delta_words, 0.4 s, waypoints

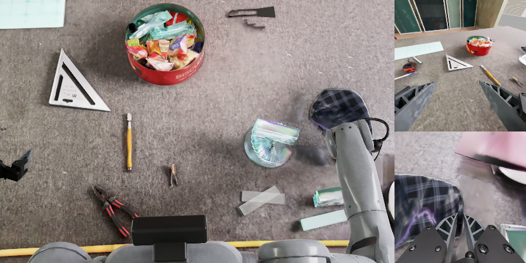R 442 1352 433, 33 94 7, 18 1 -98, 9. L -445 1158 406, 29 58 76, 94 0 -35, 83. Camera 1376, 0 93 36, 100 0 0

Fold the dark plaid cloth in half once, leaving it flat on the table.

R left 4 up 72 away 28 tipaway 0 close 9
